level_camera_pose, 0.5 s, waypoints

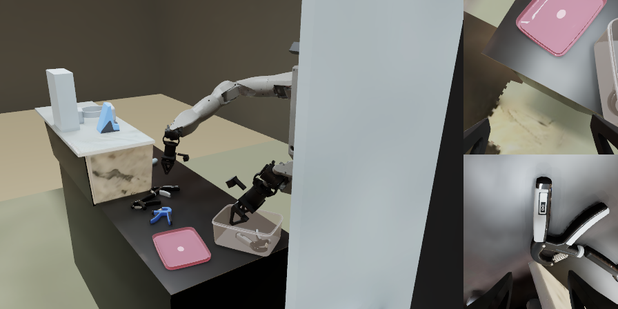R -341 819 1999, -17 98 0, -3 0 -100, 51. L 23 675 1237, -51 82 26, 47 0 88, 89. Base. Head 0 55. Camera 937, 0 34 94, 100 0 0
R415705750483598500497500400051 L506669559449582526547500588089 B500500500 E500500

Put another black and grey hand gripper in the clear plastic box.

R416728749484599501496500400052 E500501
